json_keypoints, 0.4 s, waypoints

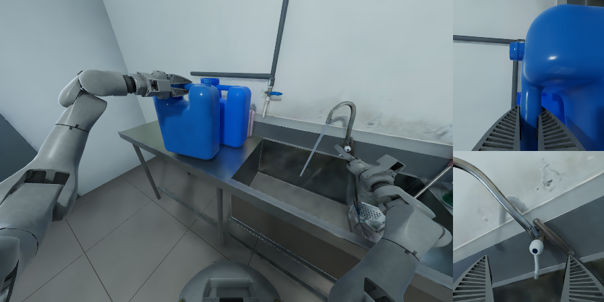R 593 -606 442, 97 -26 -3, -24 -86 -45, 119. L 732 203 731, 77 -63 -10, -11 3 -99, 27. Base. Camera 47 24 806, 84 -1 -55, 0 -100 1
{"right": {"points": [476.9, -574.9, 445.3, 609.5, -546.1, 473.3, 576.1, -665.2, 410.7]}, "left": {"points": [639.4, 278.8, 743.0, 729.4, 204.1, 707.3, 734.5, 202.8, 753.9]}, "base": [0.0, 0.0, 0.000]}

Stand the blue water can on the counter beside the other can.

{"right": {"points": [476.7, -574.9, 445.4, 609.5, -545.6, 473.8, 575.7, -665.9, 410.6]}, "left": {"points": [641.2, 279.2, 723.7, 731.1, 204.4, 689.1, 735.9, 202.8, 733.0]}}
